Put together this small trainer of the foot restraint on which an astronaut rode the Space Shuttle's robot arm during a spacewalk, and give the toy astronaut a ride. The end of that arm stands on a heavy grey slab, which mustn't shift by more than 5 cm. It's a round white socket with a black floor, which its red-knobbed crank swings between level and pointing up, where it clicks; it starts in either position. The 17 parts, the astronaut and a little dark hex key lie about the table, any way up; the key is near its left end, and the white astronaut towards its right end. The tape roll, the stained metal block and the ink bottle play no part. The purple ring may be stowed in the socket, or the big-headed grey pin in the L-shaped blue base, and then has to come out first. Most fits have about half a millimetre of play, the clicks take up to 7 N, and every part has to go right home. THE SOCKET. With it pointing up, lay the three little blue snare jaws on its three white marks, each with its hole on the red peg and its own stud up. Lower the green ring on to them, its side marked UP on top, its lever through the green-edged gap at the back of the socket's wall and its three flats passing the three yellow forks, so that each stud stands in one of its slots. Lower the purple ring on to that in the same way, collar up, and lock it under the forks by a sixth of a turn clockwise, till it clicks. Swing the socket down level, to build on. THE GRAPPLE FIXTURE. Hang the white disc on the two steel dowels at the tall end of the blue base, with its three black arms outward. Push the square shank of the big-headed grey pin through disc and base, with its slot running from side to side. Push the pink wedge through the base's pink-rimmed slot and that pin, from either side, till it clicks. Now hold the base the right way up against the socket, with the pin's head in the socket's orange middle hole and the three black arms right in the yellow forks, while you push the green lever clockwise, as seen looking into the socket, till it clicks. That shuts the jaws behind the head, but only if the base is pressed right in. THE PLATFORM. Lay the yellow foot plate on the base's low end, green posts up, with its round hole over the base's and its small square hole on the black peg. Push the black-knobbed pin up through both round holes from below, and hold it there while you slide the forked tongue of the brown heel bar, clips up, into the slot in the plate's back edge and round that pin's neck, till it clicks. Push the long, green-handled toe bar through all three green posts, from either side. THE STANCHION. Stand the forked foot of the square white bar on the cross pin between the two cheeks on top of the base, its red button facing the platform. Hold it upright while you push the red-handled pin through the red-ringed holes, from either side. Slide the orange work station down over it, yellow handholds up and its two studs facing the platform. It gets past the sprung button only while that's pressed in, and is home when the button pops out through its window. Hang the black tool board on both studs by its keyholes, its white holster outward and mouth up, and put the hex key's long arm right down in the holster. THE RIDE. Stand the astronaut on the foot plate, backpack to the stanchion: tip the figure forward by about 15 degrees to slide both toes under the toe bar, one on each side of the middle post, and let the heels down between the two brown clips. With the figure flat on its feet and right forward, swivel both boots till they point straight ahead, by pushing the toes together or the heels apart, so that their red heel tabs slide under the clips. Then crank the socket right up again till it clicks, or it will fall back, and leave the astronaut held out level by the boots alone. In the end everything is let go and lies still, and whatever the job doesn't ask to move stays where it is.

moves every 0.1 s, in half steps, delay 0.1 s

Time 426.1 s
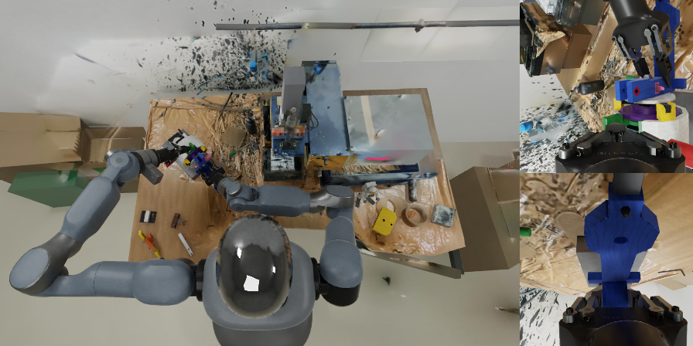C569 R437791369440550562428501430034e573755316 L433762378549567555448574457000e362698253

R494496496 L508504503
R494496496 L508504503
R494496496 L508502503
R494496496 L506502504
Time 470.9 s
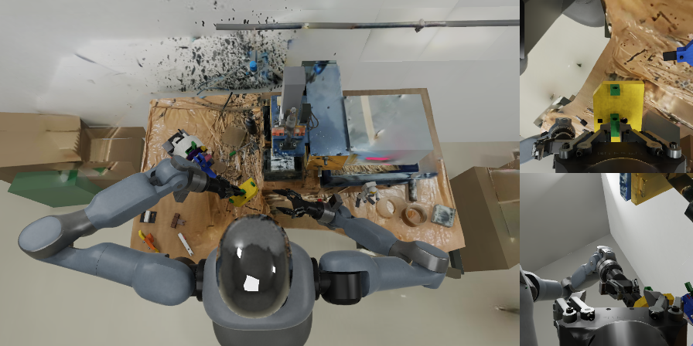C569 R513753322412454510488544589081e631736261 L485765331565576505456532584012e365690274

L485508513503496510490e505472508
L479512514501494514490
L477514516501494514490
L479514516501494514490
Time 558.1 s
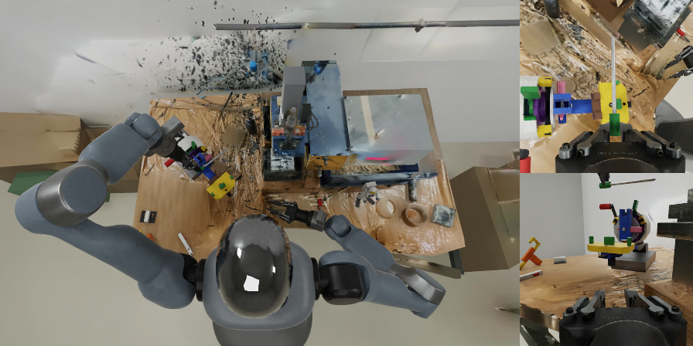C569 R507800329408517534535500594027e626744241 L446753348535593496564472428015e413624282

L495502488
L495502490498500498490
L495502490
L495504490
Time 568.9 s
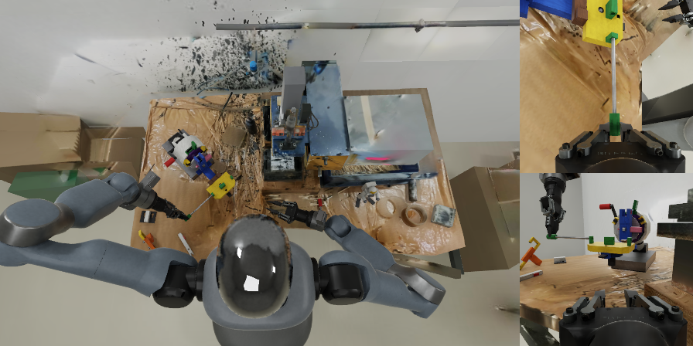C569 R507800329408517534535500594027e626744241 L430787311552584484563450441015e379650272

L505502508
L502500506e509492513
L504500506e511492513
L502502506
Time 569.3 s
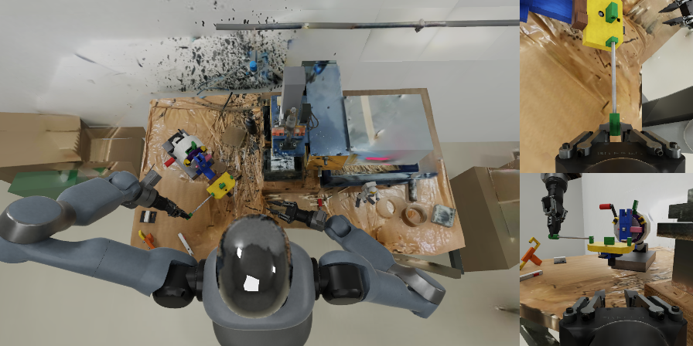C569 R507800329408517534535500594027e626744241 L431787312552584484563450441015e380650274

L504502506
L502502506
L504500506
L504500506
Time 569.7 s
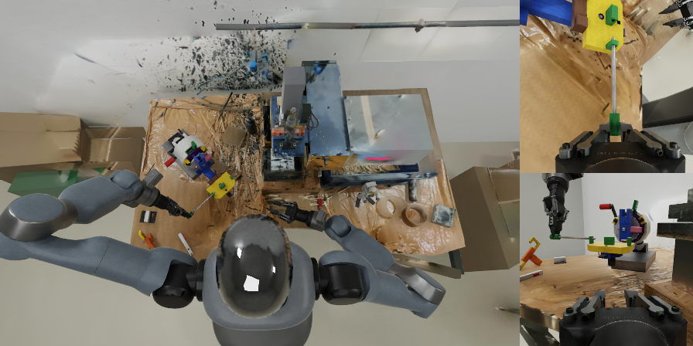C569 R507800329408517534535500594027e626744241 L432787313552584484563450441015e380649275

L505502508e509494513
L502502506e511492515
L502502504
L504502506
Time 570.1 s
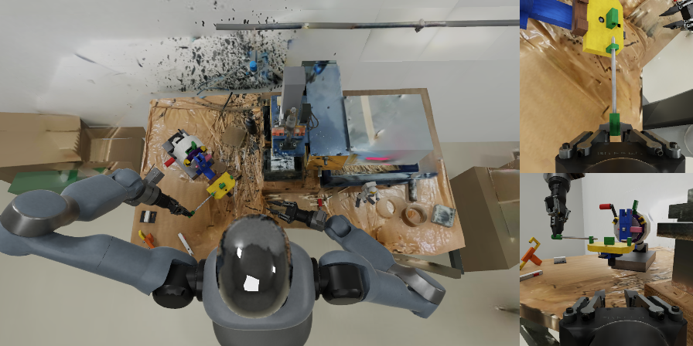C569 R507800329408517534535500594027e626744241 L433787314552584484563450441015e381649277

L507500508
L502500506
L502502506
L504502506
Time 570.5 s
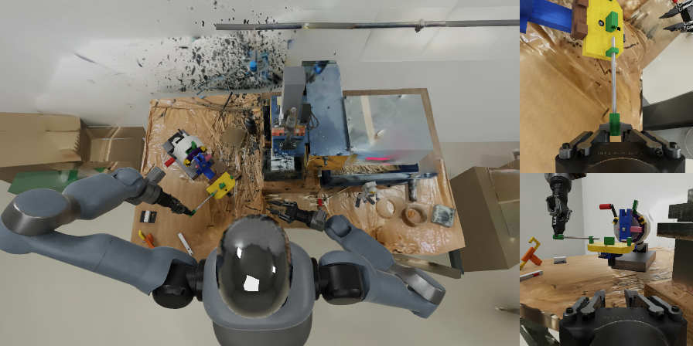C569 R507800329408517534535500594027e626744241 L434787316552584484563450441015e382649278

L505500508e511494513
L502500506e511492513
L502502504
L504502506
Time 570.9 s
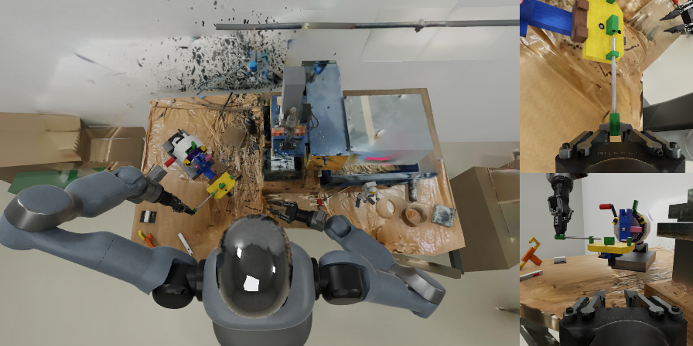C569 R507800329408517534535500594027e626744241 L435787316552584484563450441015e383648280

L507500508
L502500506
L502502504
L502502506
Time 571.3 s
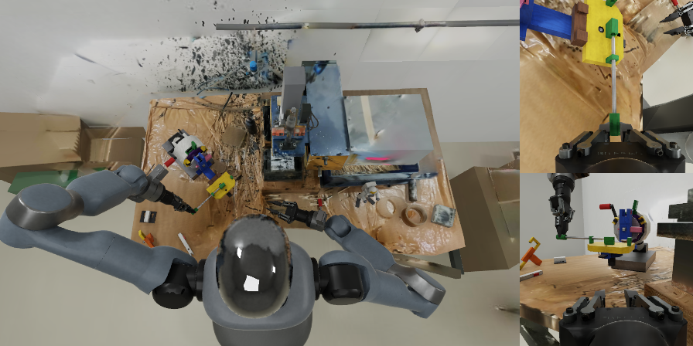C569 R507800329408517534535500594027e626744241 L436787318552584484563450441015e383649281

L504500506
L504500506e511494511
L504502506e511494513
L504502506
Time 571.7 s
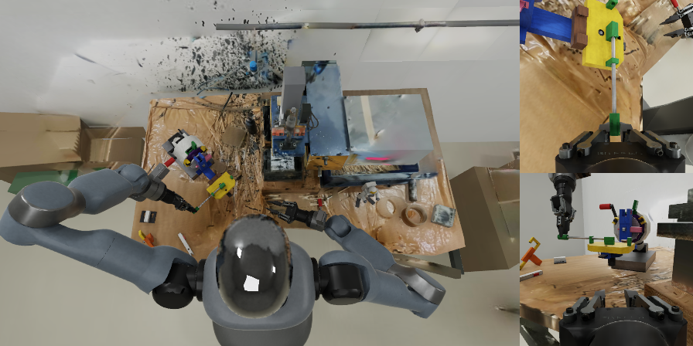C569 R507800329408517534535500594027e626744241 L437787319552584484563450441015e384648282

L505502508
L502500506
L502502506
L505502508
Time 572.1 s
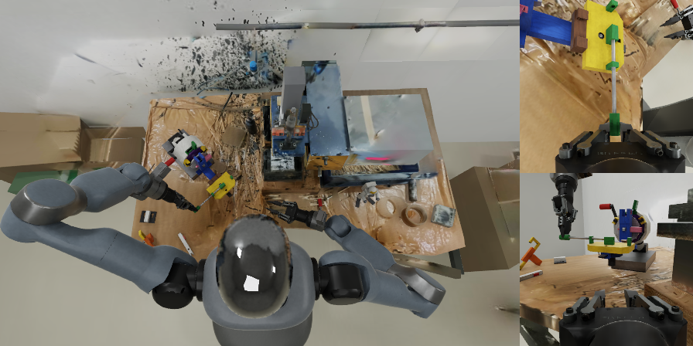C569 R507800329408517534535500594027e626744241 L438787320552584484563450441015e384648283

L505502508
L502500506
L502500506e511494511
L504502506e511494513
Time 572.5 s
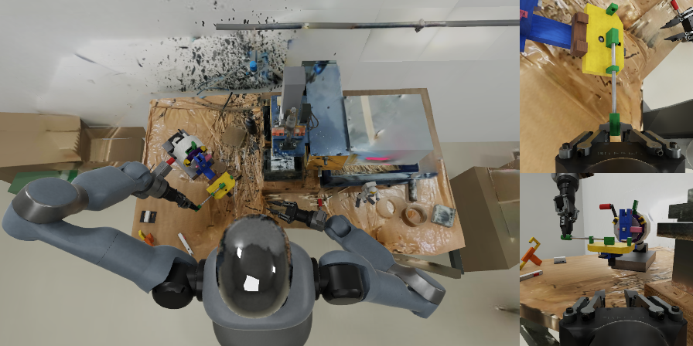C569 R507800329408517534535500594027e626744241 L439787321552584484563450441015e385649284

L504502506
L504502506
L504500506
L504500506
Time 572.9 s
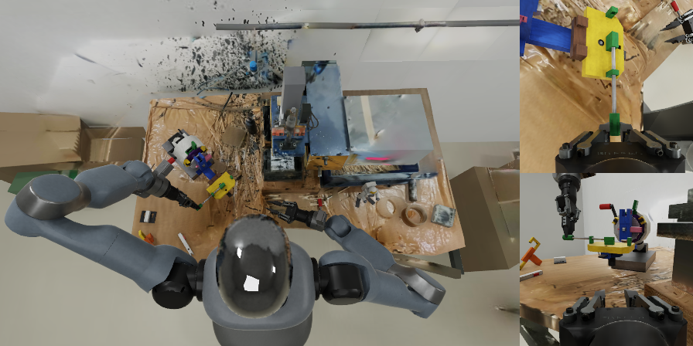C569 R507800329408517534535500594027e626744241 L440787322552584484563450441015e386648286

L505502508
L502502506
L502502506
L504500506
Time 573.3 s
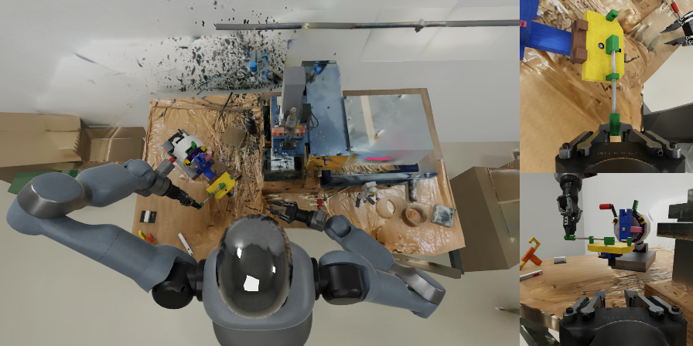C569 R507800329408517534535500594027e626744241 L441788323552584484563450441015e386648287

L505500508
L502502506e511494511
L502502506e513494511
L504502506
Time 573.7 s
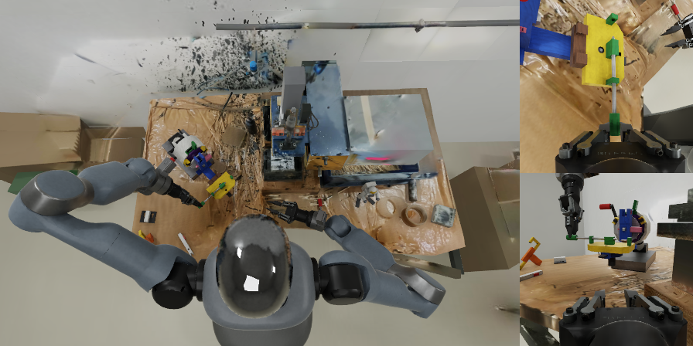C569 R507800329408517534535500594027e626744241 L442787324552584484563450441015e387648289

L507502508
L502502506
L502500504
L504500506
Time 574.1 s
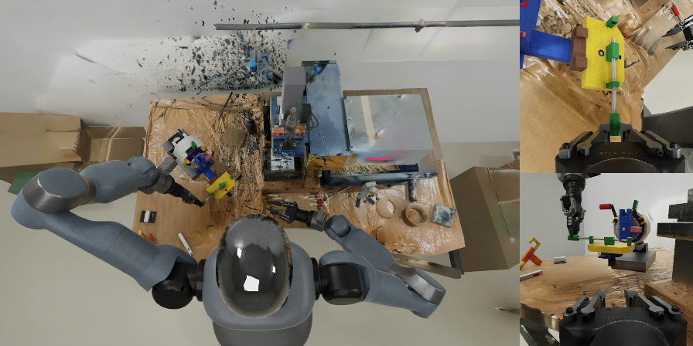C569 R507800329408517534535500594027e626744241 L443788325552584484563450441015e388648290

L505502508
L502502506
L502502506
L504502506
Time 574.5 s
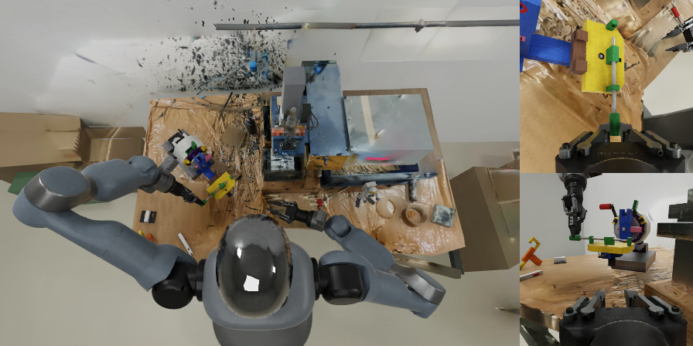C569 R507800329408517534535500594027e626744241 L444788326552584484563450441015e389648291

L507502508
L502500506e511494509
L502500506e513494509
L504502506
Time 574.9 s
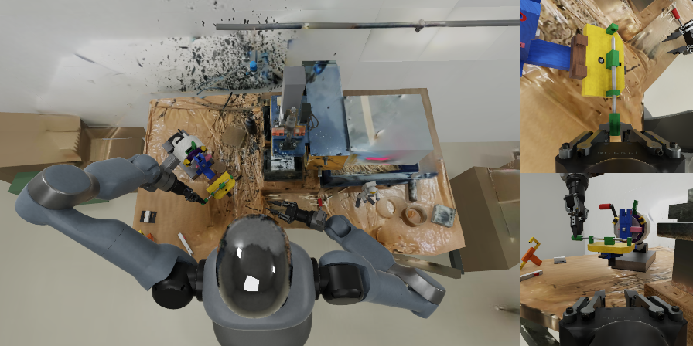C569 R507800329408517534535500594027e626744241 L445788327552584484563450441015e390648293

L504502506
L502502506
L502502506
L504500506
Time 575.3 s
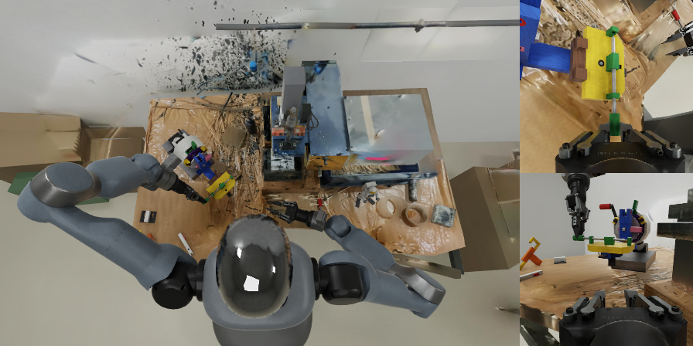C569 R507800329408517534535500594027e626744241 L446788328552584484563450441015e391648294

L504500506
L504502506
L504502506
L504502506
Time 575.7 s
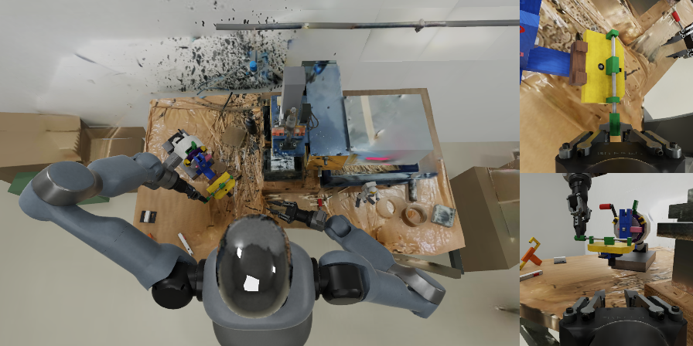C569 R507800329408517534535500594027e626744241 L447788329552584484563450441015e391648295

L505500508
L505500508
L505502508
L502502506e513494511
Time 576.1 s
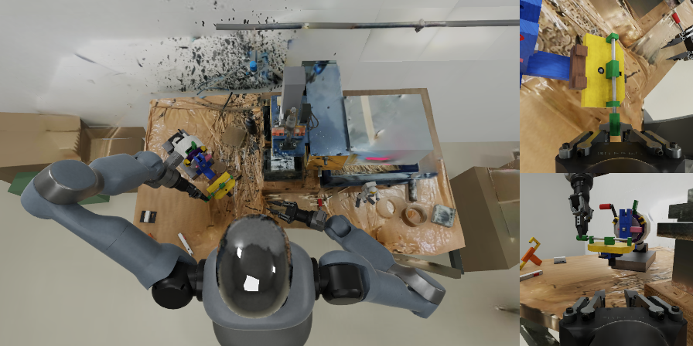C569 R507800329408517534535500594027e626744241 L448788330552584484563450441015e392648296

L502502506e513494511
L502502504
L502502504
L502500506
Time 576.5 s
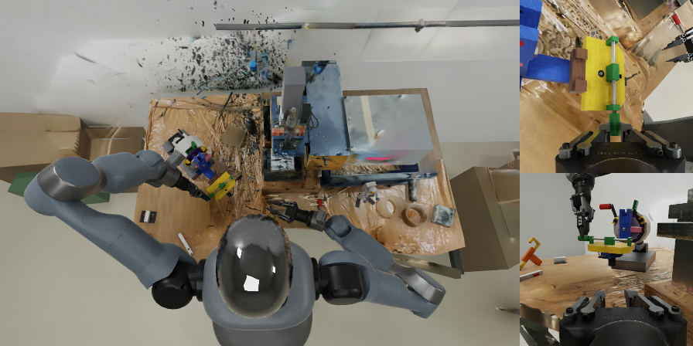C569 R507800329408517534535500594027e626744241 L449788331552584484563450441015e394648297

L502500506
L502502506
L502502504
L502502504
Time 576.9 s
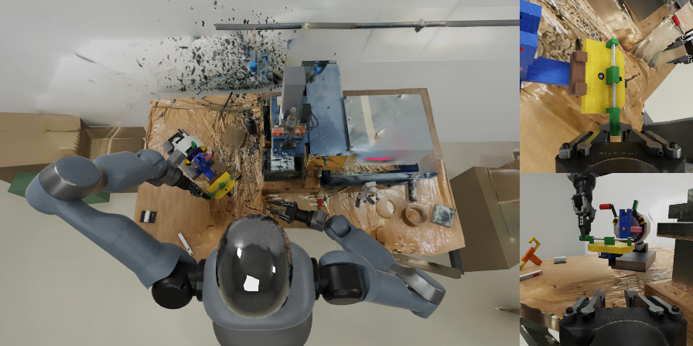C569 R507800329408517534535500594027e626744241 L450788332552584484563450441015e394648298

L504500506
L505500508
L502502506
L500502504
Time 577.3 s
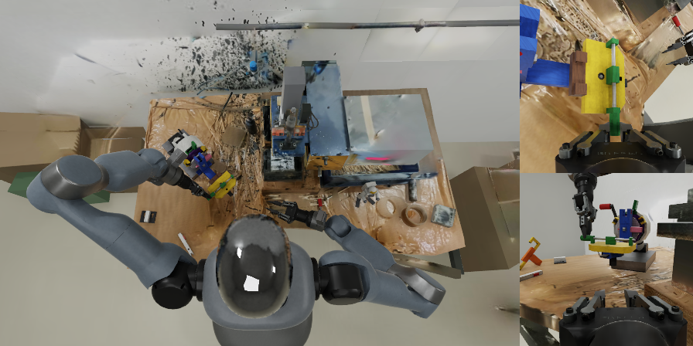C569 R507800329408517534535500594027e626744241 L450788332552584484563450441015e394648298

L500500500
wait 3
L500500500500500500514
L500500500500500500509
L500500500500500500507
hold
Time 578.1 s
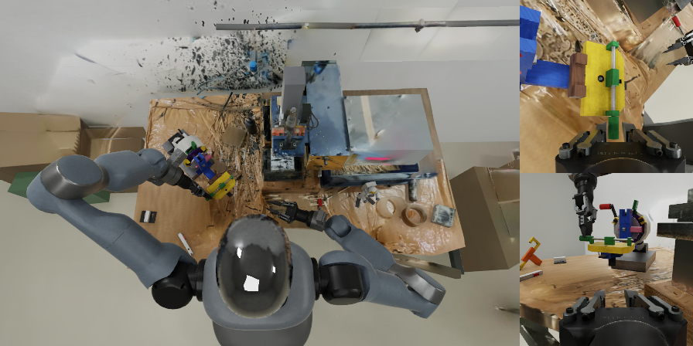C569 R507800329408517534535500594027e626744241 L450788333552584484563450441023e395648298

hold
hold
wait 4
L478474500502508500505
L456448501504514500505
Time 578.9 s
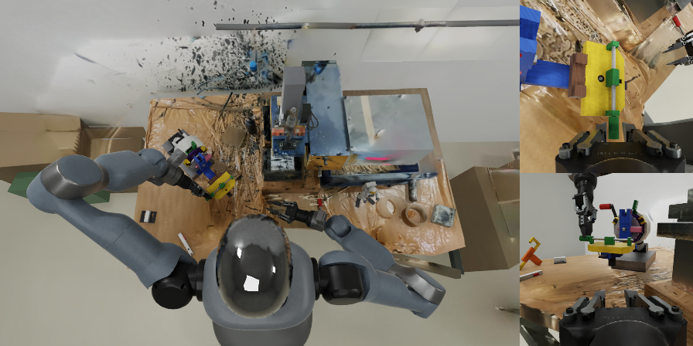C569 R507800329408517534535500594027e626744241 L450787332551584483562450440023e395647298

L458466503508520499500
L471498494510524499500
L483510487508522499500
L485510485506522500500
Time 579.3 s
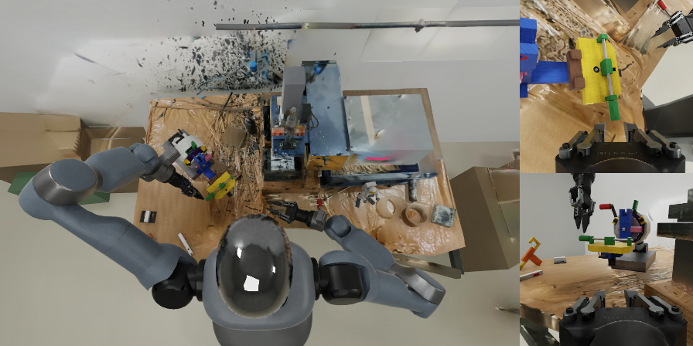C569 R507800329408517534535500594027e626744241 L442783330548585480551454427027e394645294

L485512483508524497500
L485512485506520498500
L485510483506522500500
L483512483508526499500
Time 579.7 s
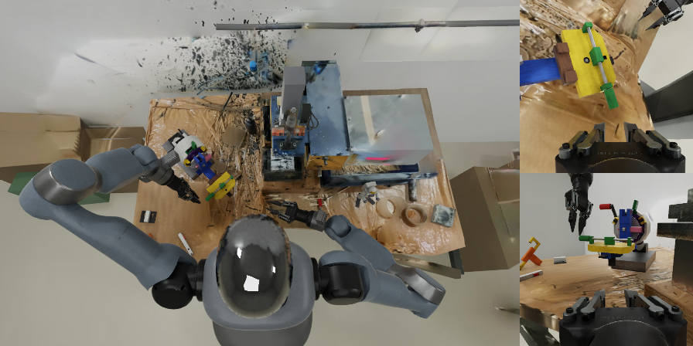C569 R507800329408517534535500594027e626744241 L439785327545586476537458417027e394645294

L487510483506522500500
L485510481506522500500
L484512479508526497500
L487510483506520498500
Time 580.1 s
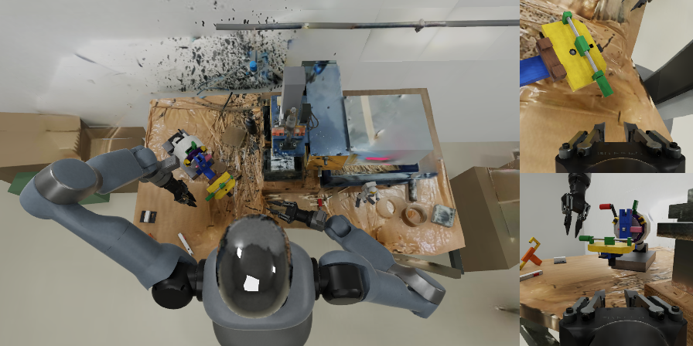C569 R507800329408517534535500594027e626744241 L436787324541587474523462410027e394646295

L487510483506520500500
L484512479508526499500
L487510483506522498500
L487510485506522498500
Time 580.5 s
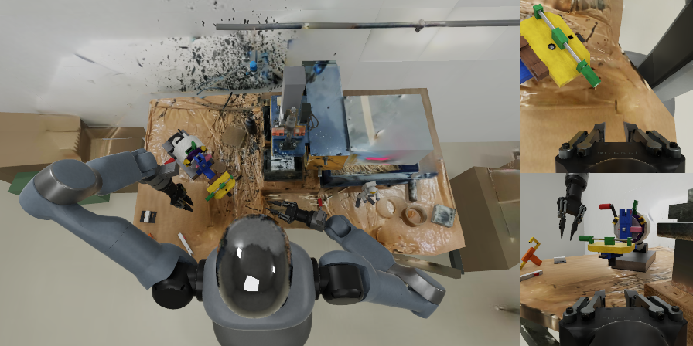C569 R507800329408517534535500594027e626744241 L432789320537588471506467406027e393646294

L483512483508526499500
L487512483508522499500
L487510483508522497500
L485510483508524497500
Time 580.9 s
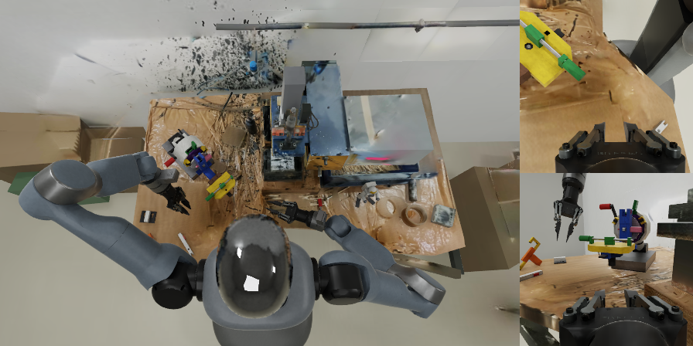C569 R507800329408517534535500594027e626744241 L429791317533590470488473405027e393646294

L487510485506520500500
L487510485508522499500
L485510483508526497500
L489508485506520498500
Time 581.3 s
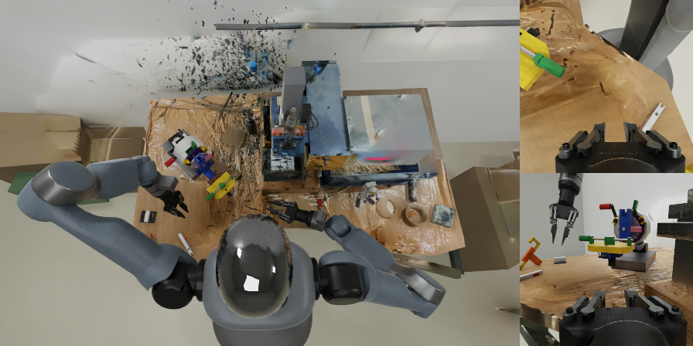C569 R507800329408517534535500594027e626744241 L425793314528591470474477406027e392646293

L489510487508520499500
L485510483510526499500
L489508483506522498500
L489510483506522498500
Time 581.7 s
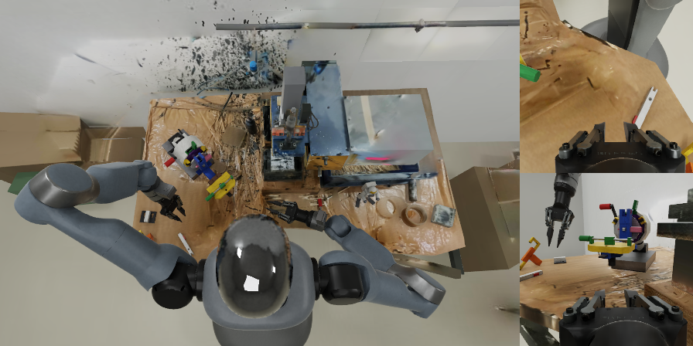C569 R507800329408517534535500594027e626744241 L422795311524593471458482411027e391646292

L485512483508526497500
L491508483508520497500
L489508485508520499500
L487510483508524499500
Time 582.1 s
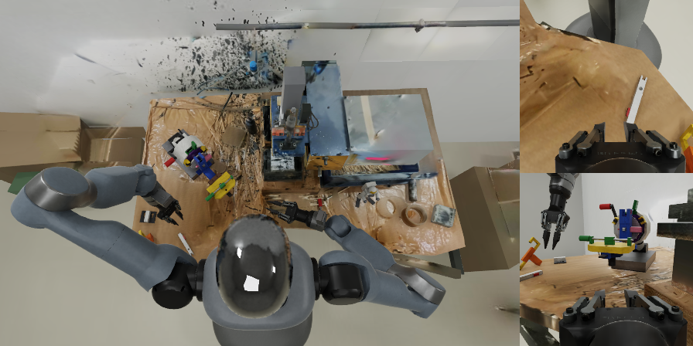C569 R507800329408517534535500594027e626744241 L418798308518594473442488419027e389646290

L491510485506522498500
L491508487506520498500
L489508487506520498500
L491508487506518498500
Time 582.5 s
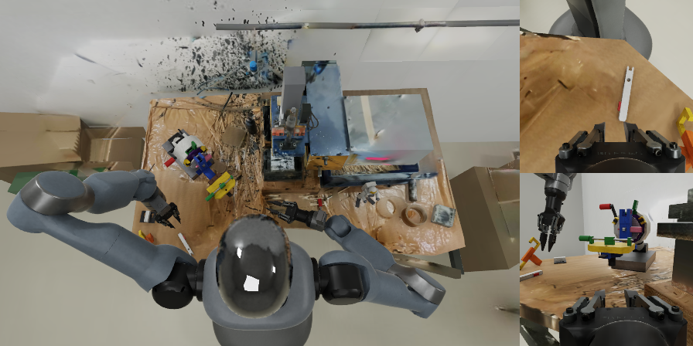C569 R507800329408517534535500594027e626744241 L415800305515595474429492430027e388647287

L493506488506514498500
L499508492504508498500
L502510494502506500500
L502512494
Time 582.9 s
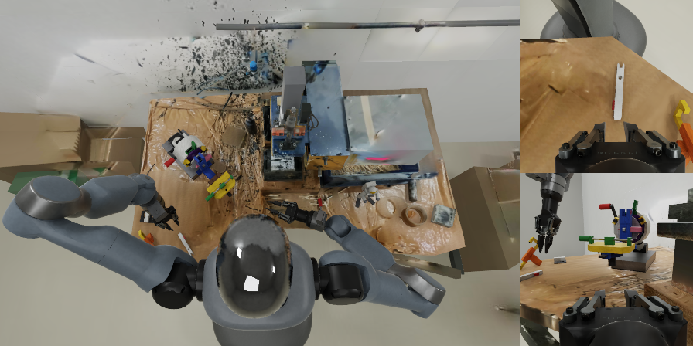C569 R507800329408517534535500594027e626744241 L414802303513596476424494435027e386648286

L504512494500504498500
L502512496
L500510498502502500500
L500510498502504500500
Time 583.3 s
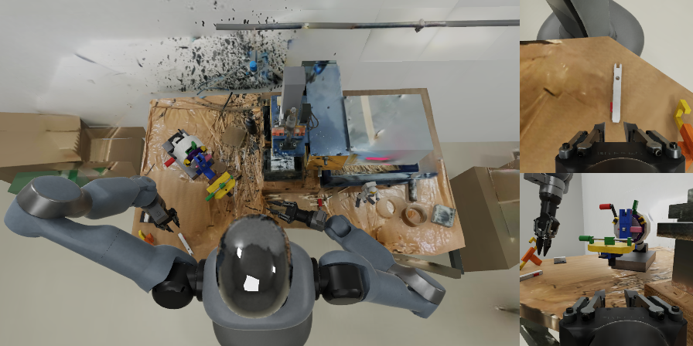C569 R507800329408517534535500594027e626744241 L414803302513596476423495436027e385649286

L502508494
L502510494
L502510498502502500500
L500510498502504500500
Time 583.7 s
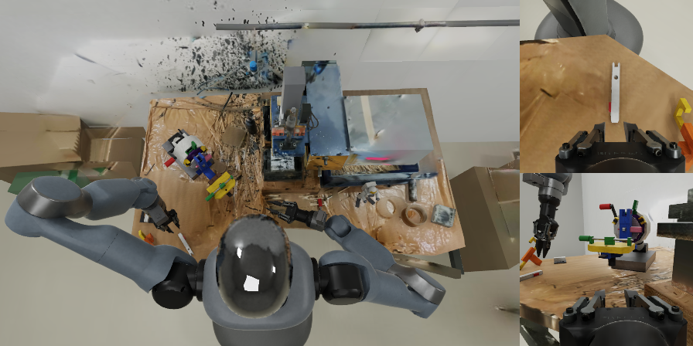C569 R507800329408517534535500594027e626744241 L413805301513596476422495438027e384650286

L502508496
L502510496500504498500
L502510498
L502508498
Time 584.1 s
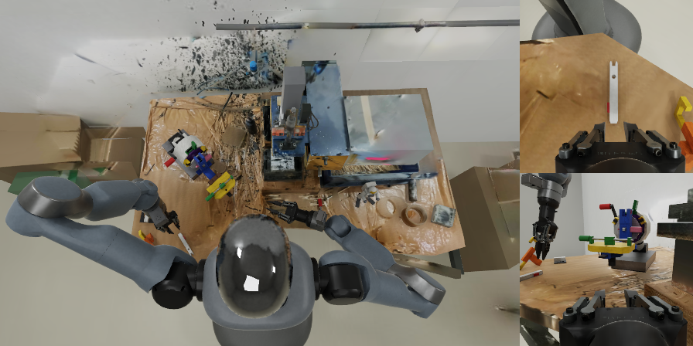C569 R507800329408517534535500594027e626744241 L413807300513596476420496440027e384652287

L500504500
hold
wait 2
L502510500
L502518498
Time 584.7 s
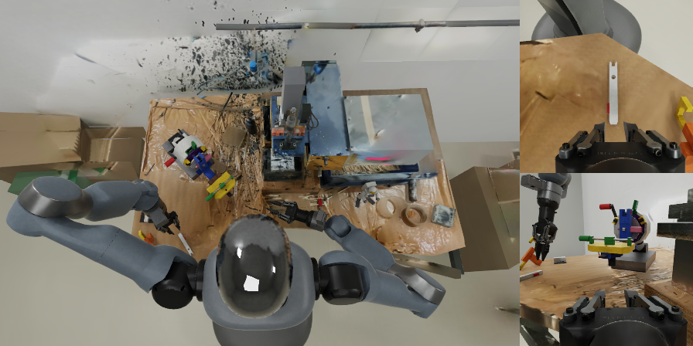C569 R507800329408517534535500594027e626744241 L413808300513596476420496440027e383653287

L502520496
L500518498
L500516498
L502514498
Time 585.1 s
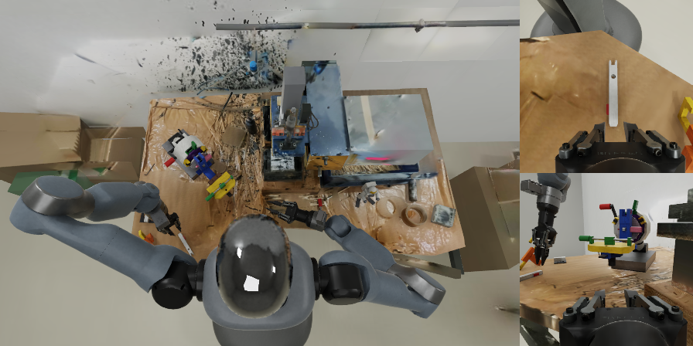C569 R507800329408517534535500594027e626744241 L414811300513596476420496440027e382656289

L502514498
L502512498
L502510500
L502510500
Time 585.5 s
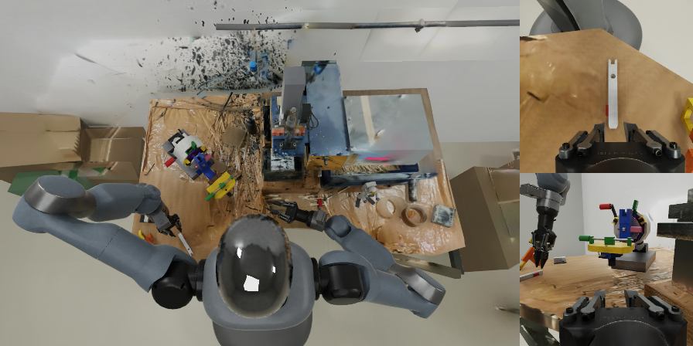C569 R507800329408517534535500594027e626744241 L414814299513596476420496440027e381658290

L502510500
L502510498
L502510500
L500508500
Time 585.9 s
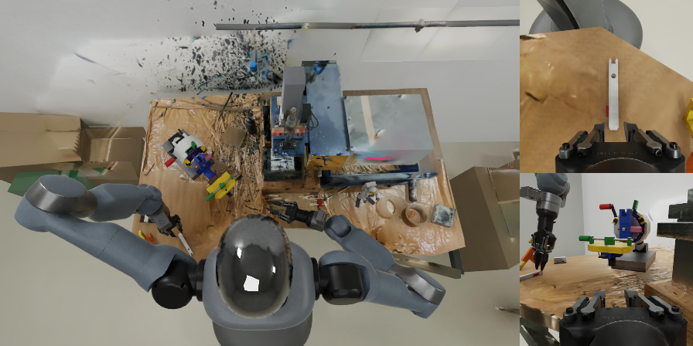C569 R507800329408517534535500594027e626744241 L414816299513596476420496440027e381659291

L500508500
L502508500
L502508498
L502508498
